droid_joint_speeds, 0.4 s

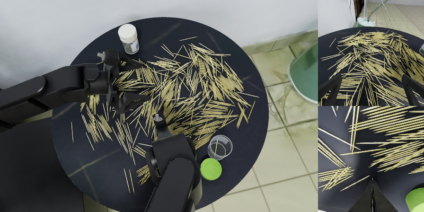R joints -64 8 90 -58 -56 38 67, 469 6 12, 0 3 -100, 100 5 0, 0. L joints -3 -4 1 105 6 1 -33, 447 222 70, 93 -1 -37, 1 -100 4, 99. Camera 453 -77 565, 4 41 -91, 97 -24 -7

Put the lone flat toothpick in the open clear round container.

[-0.08, 0.18, -0.17, -0.07, -0.10, 0.19, -0.32, 1.00, 0.00, 0.00, 0.00, 0.00, 0.00, 0.00, 0.00, 0.01]
